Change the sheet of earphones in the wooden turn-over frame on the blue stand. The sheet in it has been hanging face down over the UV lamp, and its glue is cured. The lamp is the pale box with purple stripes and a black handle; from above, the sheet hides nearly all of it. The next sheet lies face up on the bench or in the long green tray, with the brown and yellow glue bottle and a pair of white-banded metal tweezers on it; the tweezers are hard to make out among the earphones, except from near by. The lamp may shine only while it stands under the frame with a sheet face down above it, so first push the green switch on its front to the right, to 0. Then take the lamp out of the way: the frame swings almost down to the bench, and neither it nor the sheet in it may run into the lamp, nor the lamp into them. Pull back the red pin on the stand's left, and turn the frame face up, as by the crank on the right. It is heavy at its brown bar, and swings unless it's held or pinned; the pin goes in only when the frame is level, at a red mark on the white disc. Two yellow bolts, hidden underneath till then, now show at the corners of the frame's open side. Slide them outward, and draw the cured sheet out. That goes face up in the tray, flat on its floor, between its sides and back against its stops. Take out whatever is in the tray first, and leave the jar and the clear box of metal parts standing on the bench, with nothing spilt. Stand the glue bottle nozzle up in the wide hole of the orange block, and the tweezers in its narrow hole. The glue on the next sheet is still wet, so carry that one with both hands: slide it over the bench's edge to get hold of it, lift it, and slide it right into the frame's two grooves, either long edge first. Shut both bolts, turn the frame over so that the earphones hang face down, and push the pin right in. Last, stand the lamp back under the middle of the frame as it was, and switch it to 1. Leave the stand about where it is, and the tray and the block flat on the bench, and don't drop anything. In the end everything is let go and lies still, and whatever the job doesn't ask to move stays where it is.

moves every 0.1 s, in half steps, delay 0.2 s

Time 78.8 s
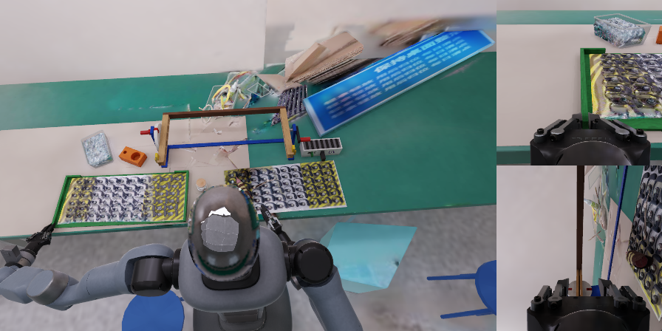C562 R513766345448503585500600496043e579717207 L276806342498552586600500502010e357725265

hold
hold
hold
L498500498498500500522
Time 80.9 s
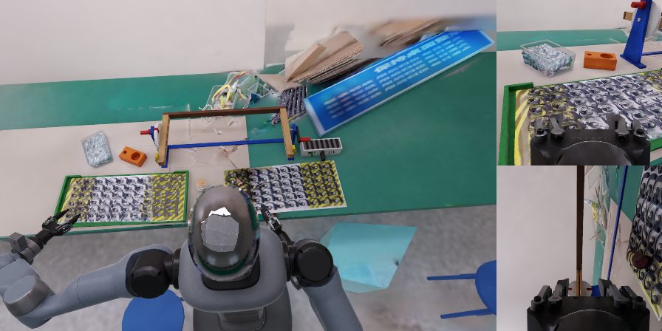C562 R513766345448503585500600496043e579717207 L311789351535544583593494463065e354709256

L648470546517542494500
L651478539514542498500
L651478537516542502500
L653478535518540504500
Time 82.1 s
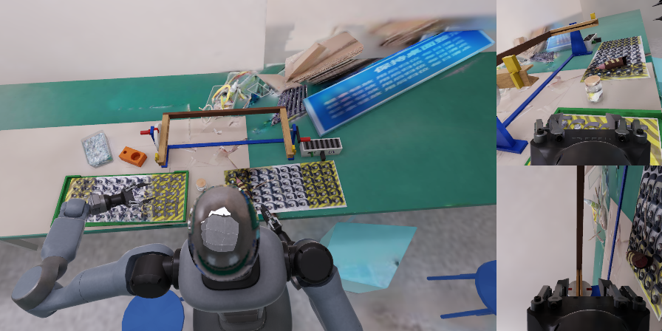C562 R513766345448503585500600496043e579717207 L395781371583537542535524409065e354713261

L657488519517540530500
L657492519515546530500
L657494519513550532500
L652496527513552532500
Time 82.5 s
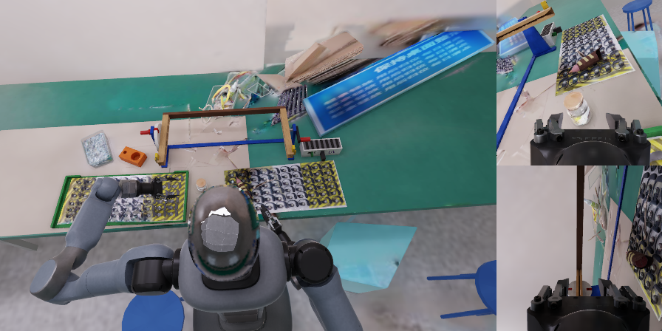C562 R513766345448503585500600496043e579717207 L424782375581554524503537407065e356724268

L650500529513558530500
L645506532511562529500
L637514535509564531500e593484695
L623516536507562529500e582426690
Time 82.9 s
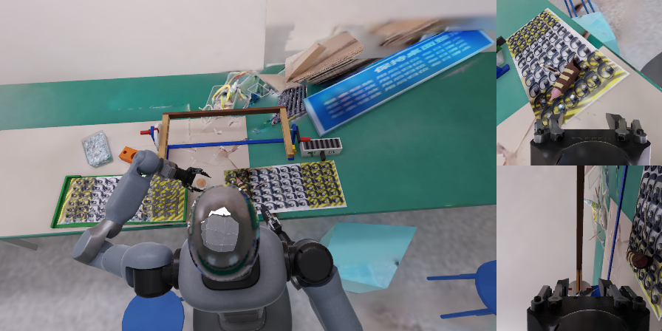C562 R513766345448503585500600496043e579717207 L459785380568573495453538421065e372740302

L601522535507558529500
L567518528504540523500
L540512519500524514500e552442572
L509508511501510508500e521466532
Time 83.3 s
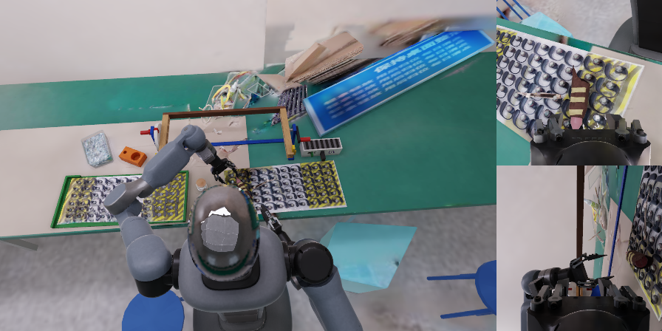C562 R513766345448503585500600496043e579717207 L485788386545585474418529452065e390732336

L502502504
hold
hold
hold
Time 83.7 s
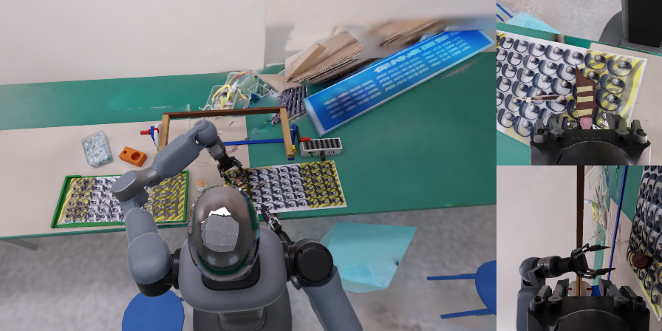C562 R513766345448503585500600496043e579717207 L488789388539587472413526458065e396725344

L502512496
L509522493
L515540488e501490506
L522550486e505488509
L511546489
L511536493
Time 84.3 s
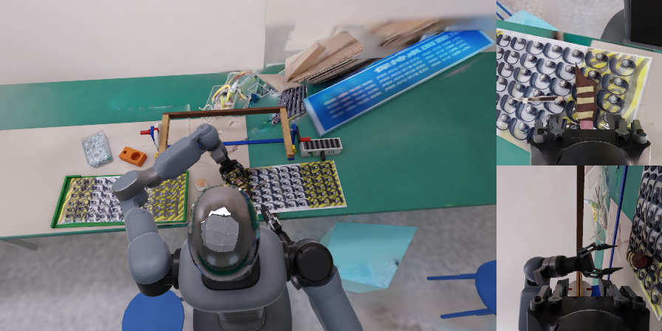C562 R513766345448503585500600496043e579717207 L490796387540587472413526458065e396725344

L509528493e505486511
L507520495e501476512
L500508500
hold
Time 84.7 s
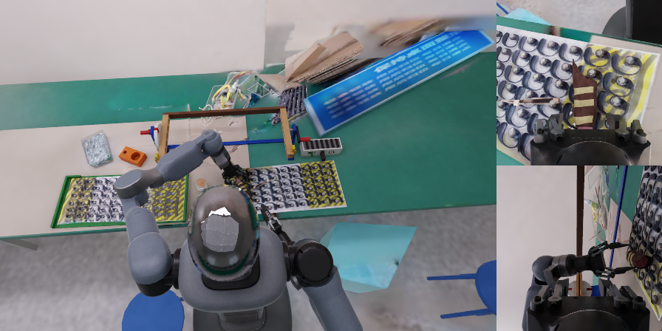C562 R513766345448503585500600496043e579717207 L492803385539587472413525458065e397725345

hold
hold
L502498500500500500460
L502498500500500500460
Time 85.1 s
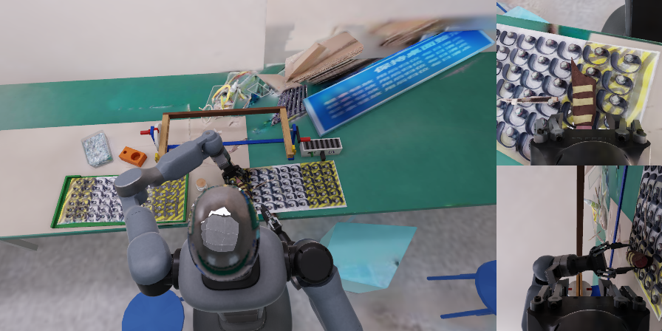C562 R513766345448503585500600496043e579717207 L492804385539588472413525458065e397723346

L500500500500500500460
L500500500500500500461
L500500500500500500461
L500500500500500500461
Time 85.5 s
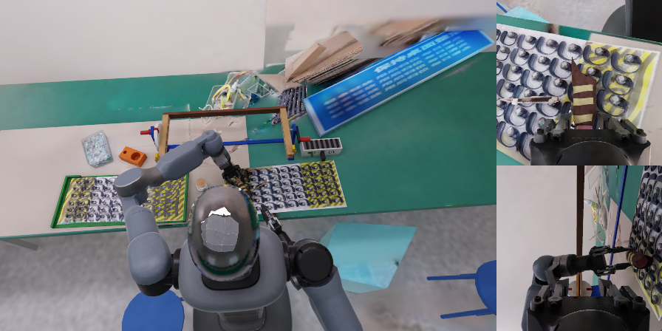C562 R513766345448503585500600496043e579717207 L492803385539588472413525458039e397723346

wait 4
L500478500
L500456500
L472434499506502503490
L446426496509502507490e445430490
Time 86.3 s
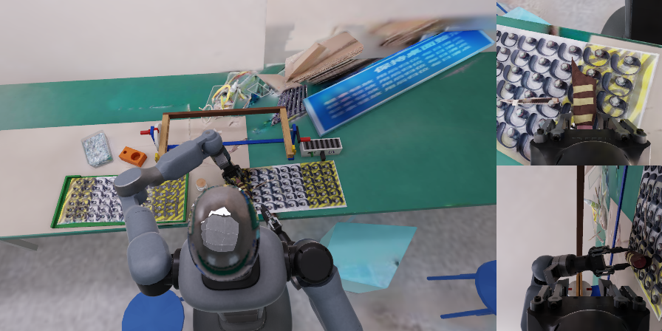C562 R513766345448503585500600496043e579717207 L492801385539588471413525458039e395721346

L409434490517502512490e419420471
L383446485523504515490
L372456478524504517490
L376458476528504517490
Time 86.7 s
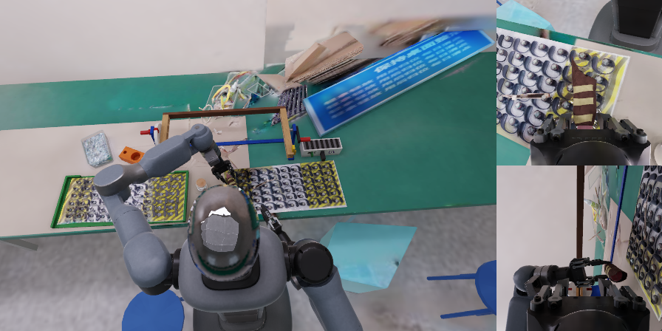C562 R513766345448503585500600496043e579717207 L477788384533592480411523460039e384710341

L376462478532500516490
L375466480536498516490
L375470480540496517490e424466371
L377472482542492517490
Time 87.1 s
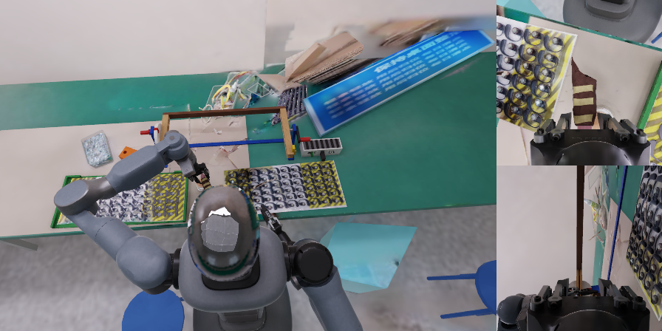C562 R513766345448503585500600496043e579717207 L448781381520598501409519464039e365701322

L375482480546490517490
L377488484548488517490
L377494486546486519490
L379494499548486519490
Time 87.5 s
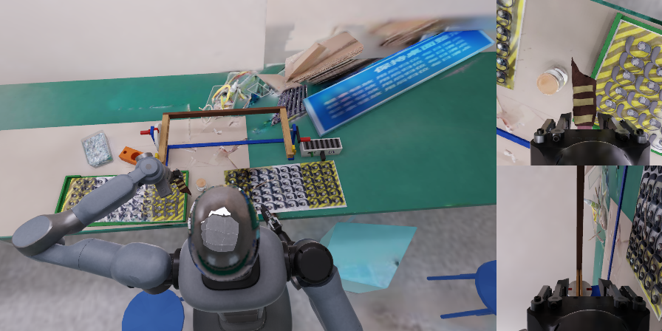C562 R513766345448503585500600496043e579717207 L419776381505593537409519463039e352695292

L381498517544486521490
L382500531538486520490
L389498558534488522490
L385498574527488525490
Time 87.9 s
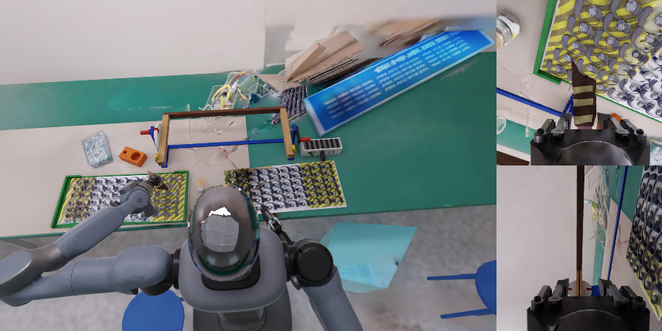C562 R513766345448503585500600496043e579717207 L393774384486573567410519461039e350691269

L403494594521494524490
L408492603517496524490
L417490614514498522490
L420488620510500523490
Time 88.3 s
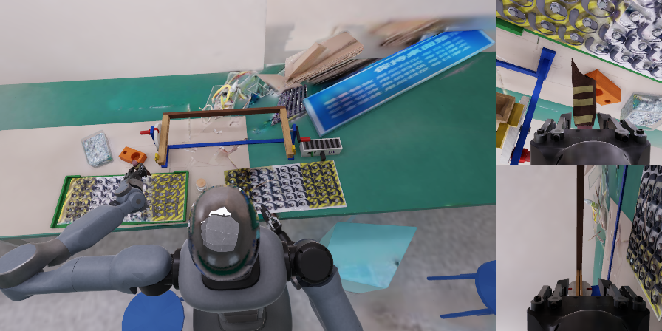C562 R513766345448503585500600496043e579717207 L372773401471555578409511459039e350693274

L434498605508500519490e510554557
L444516584508498515490e513558548
L466548536501498508490
L483550510
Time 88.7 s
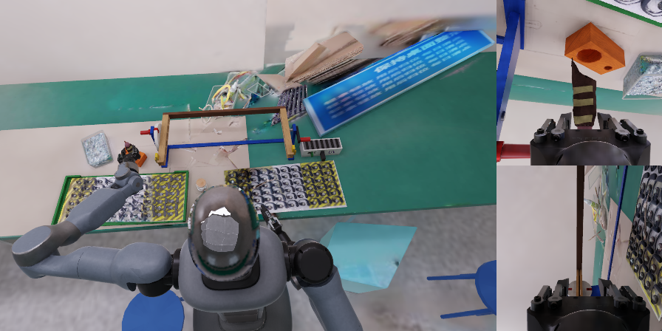C562 R513766345448503585500600496043e579717207 L360772424465544583408501461039e351700287

L492526501
L498510500
L500496502
L500496502
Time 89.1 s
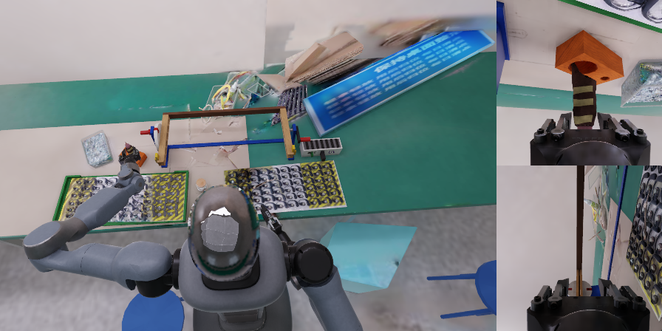C562 R513766345448503585500600496043e579717207 L357780427464544582408498460039e352705291

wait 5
L502512502
L502528502
L502548498
L498556496
L498548496
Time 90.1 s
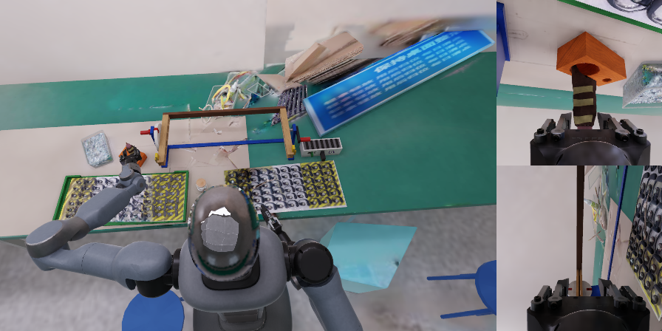C562 R513766345448503585500600496043e579717207 L357782427464543583408499460039e353707292

L498538498
L498520500
L498510498
L498504498
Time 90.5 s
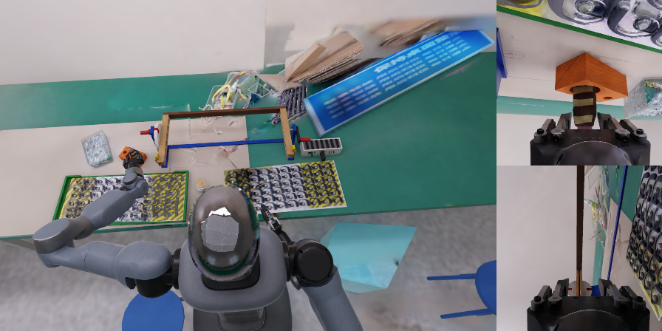C562 R513766345448503585500600496043e579717207 L357790427464543583408499460039e354710295

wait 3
L500502498500500500523
L500502498500500500523
L500502500500500500520
L500502498500500500507
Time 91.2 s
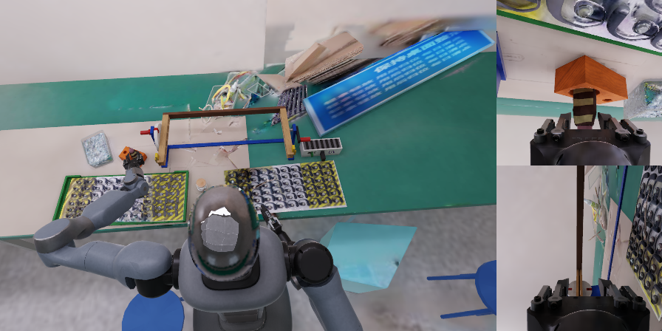C562 R513766345448503585500600496043e579717207 L357791427463543583408499460047e354710295

hold
hold
hold
L508498483
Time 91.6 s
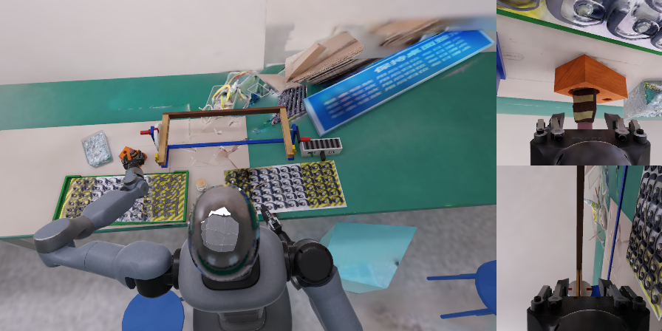C562 R513766345448503585500600496043e579717207 L357791427463543583408499460061e354710295

L516490468
L535482439500504500500
L553476421500508500500
L587486421498526500466
L616490432500542502466
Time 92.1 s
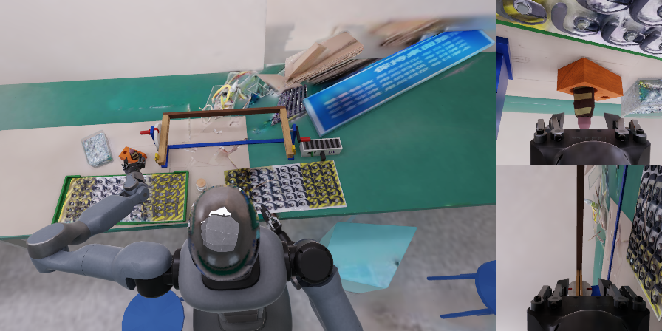C562 R513766345448503585500600496043e579717207 L361788419464542583408498461061e352706289

L630498438500550502475
L639504443500554502492
L638502451500550504500
L638502453498546504500
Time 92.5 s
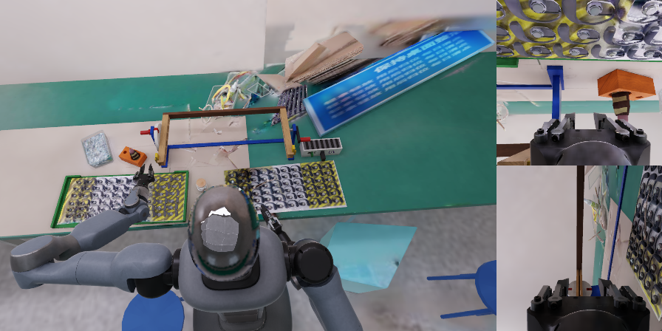C562 R513766345448503585500600496043e579717207 L384785405491541591400496492027e350699279

L641498461496540502500
L639498465492534501500
L646494472492530499500e503532512
L648490476492526497500e506546519
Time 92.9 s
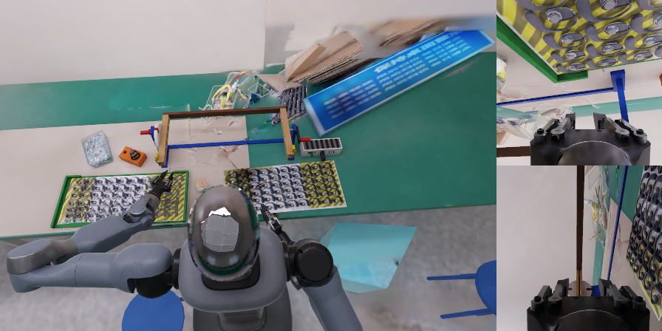C562 R513766345448503585500600496043e579717207 L409786397516542589403493521027e350698277

L650492476490522497500
L647490482490520497500
L650486488492520497500
L646490494490518497500
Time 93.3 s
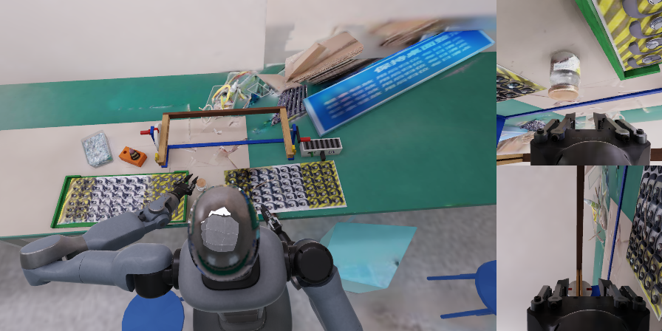C562 R513766345448503585500600496043e579717207 L438786392533549581409496540027e351706282

L646496494490522499500
L643498496492526503500e552584572
L639512497489532507500e562578577
L637520497489538509500
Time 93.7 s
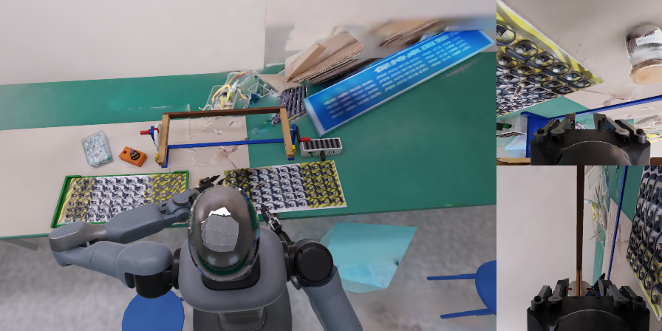C562 R513766345448503585500600496043e579717207 L474785389547555569418500557027e359722299

L628530504490546517500
L624540504490554521500
L587532512492542517500
L551526516494526513500e549462582
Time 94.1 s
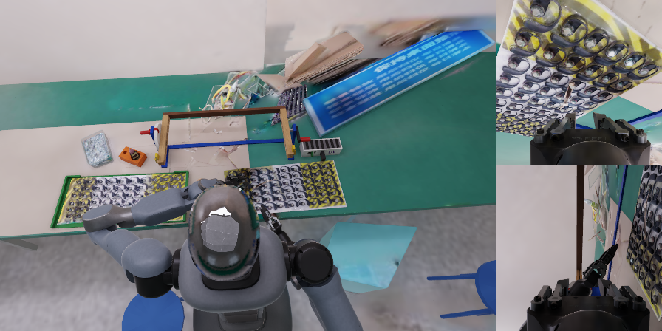C562 R513766345448503585500600496043e579717207 L504790386561565545441500581027e374732318

L519518510497512508500e523468547
L501504510
L496502504
hold
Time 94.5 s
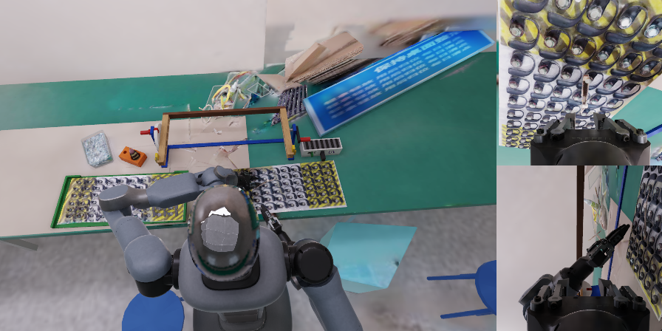C562 R513766345448503585500600496043e579717207 L514794388563571531456499590027e383728333

hold
L509518507
L521534510
L529548511500502500500
L529554513e535496530
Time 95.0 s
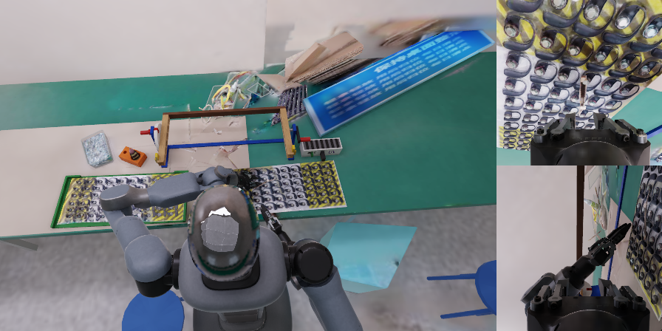C562 R513766345448503585500600496043e579717207 L515796389563571532456499590027e385728334

L519546512e527488529
L509532513
L503516508
L500506502
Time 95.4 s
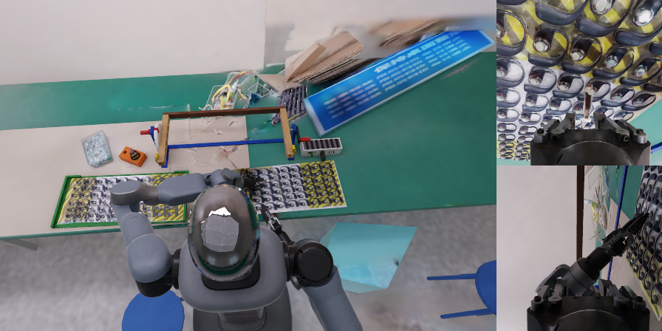C562 R513766345448503585500600496043e579717207 L521805390563571531457499590027e390729338

hold
hold
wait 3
L500502500500502500473
L500502500500502500473
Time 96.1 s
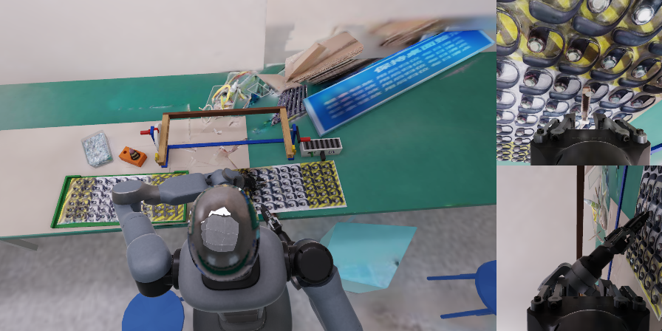C562 R513766345448503585500600496043e579717207 L521806391563571531457499590027e391729339

L498502504500500502483
L498500504500498502495
L498500504500498500495
L498500504500500500495
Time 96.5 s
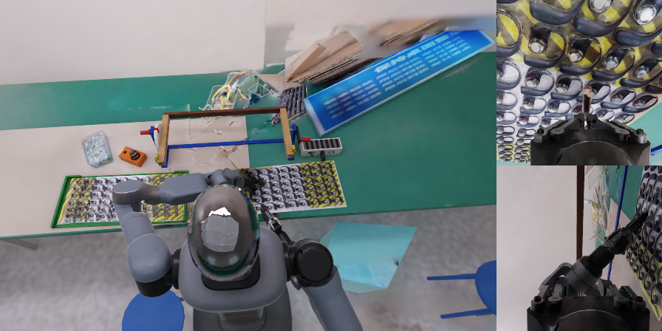C562 R513766345448503585500600496043e579717207 L521807391563571530458499591005e391729339

hold
hold
hold
hold
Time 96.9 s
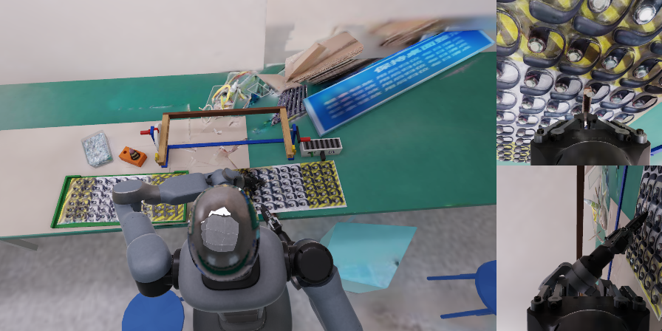C562 R513766345448503585500600496043e579717207 L521807391563571530457499591005e391729339

L498478502
L498454502
L478430498496484485495
L458418493491470471495
L426438482483456456495e404504401
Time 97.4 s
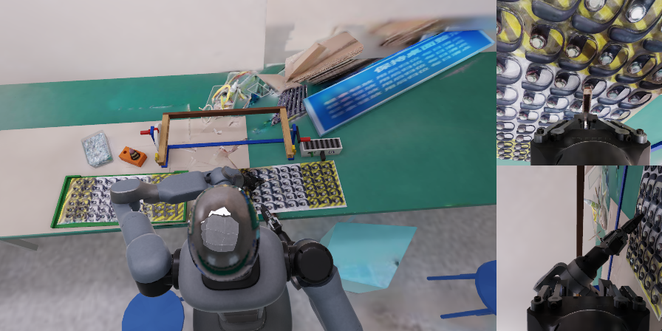C562 R513766345448503585500600496043e579717207 L519801391563571531455501589005e388728337

L414444476478446443495e401508374
L396460476474442445495
L398456477474442445495
L387456482471442449495
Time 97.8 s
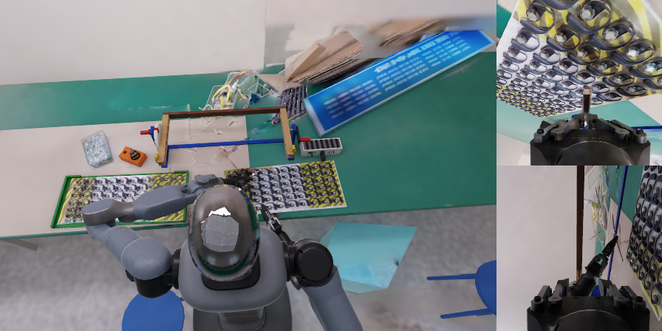C562 R513766345448503585500600496043e579717207 L502790390570554547432531566005e370728317

L381462481469442448495
L375464486469444452495
L369474486467446456495e462438405
L366474493468448460495e469430416
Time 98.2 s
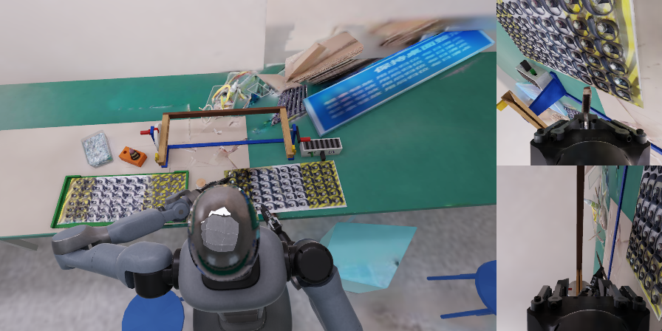C562 R513766345448503585500600496043e579717207 L480783388564541566429565528005e358723295

L368482490468450464495
L364484497469454470495
L365488499471458473495
L362490509471458475495
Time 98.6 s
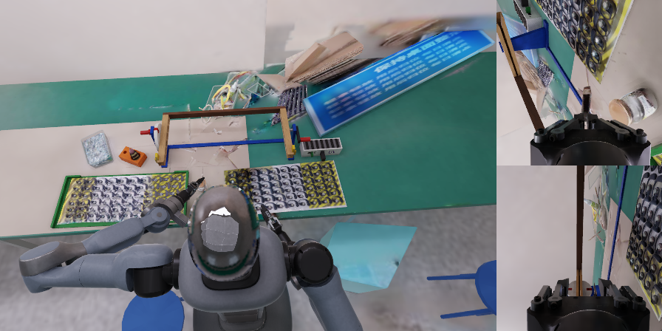C562 R513766345448503585500600496043e579717207 L447780385545544578454586478005e351705277

L364496511471460475495
L359492523473458473495
L354494526473458473495
L355494534473458471495
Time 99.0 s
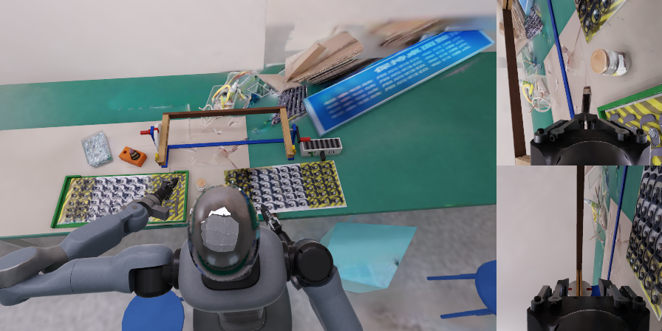C562 R513766345448503585500600496043e579717207 L418780386530556577485583446005e350688269

L355494540471456467495
L356488550474454463495e499494506
L355484558474452461495e496512514
L358490561475452455495
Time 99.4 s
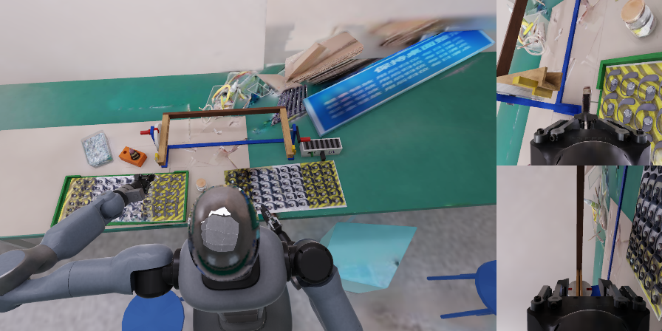C562 R513766345448503585500600496043e579717207 L390780392522566571525567430005e350683266

L362488567479450451495
L359484575481450450495
L362478583484448448495
L380482587487452452495
